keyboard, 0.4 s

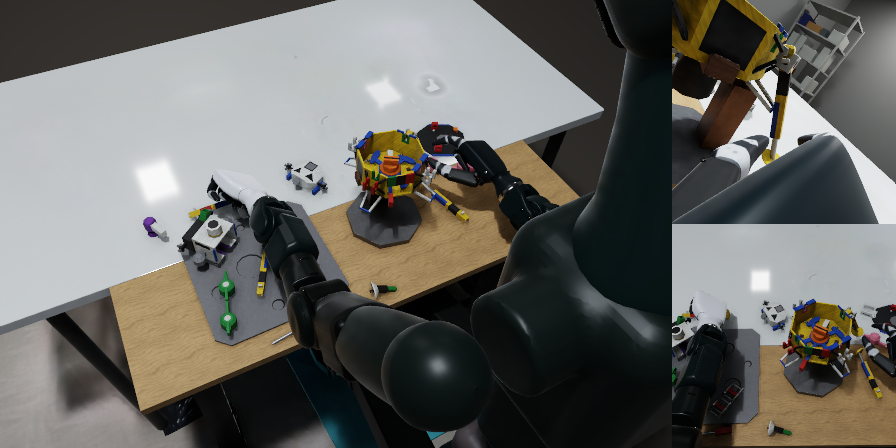R 198 780 822, -92 6 38, 28 -56 78, 26, tips -31 58 214, -22 100 207, -28 67 143, -46 80 131, -69 89 130. L -218 885 779, -38 80 47, -30 -58 75, 11, tips 9 78 217, 3 111 213, 16 73 153, 34 84 140, 58 94 142. Camera 901, 0 78 63, 100 0 0

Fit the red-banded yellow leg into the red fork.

R> d19 r47 s50 i7 q3 j4 x1 L> d17 r55 w5 i10 q1 l5 x11
